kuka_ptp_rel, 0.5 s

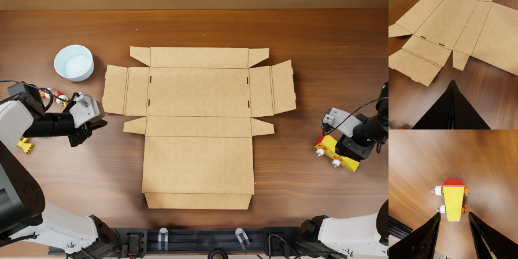R joints -29 95 59 -54 1 -81, 245 -383 73, -1 0 -100, 79 -61 -1, 50. L joints 29 105 60 -49 42 96, 310 282 81, 27 -63 -73, -92 -40 0, 0. Camera 65 30 788, 30 0 -95, -1 -100 0

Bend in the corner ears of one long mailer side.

R: PTP_REL {A1 0.08, A2 -0.27, A3 0.18, A4 -0.03, A5 -0.39, A6 0.01}
R: GRIP(48.3)
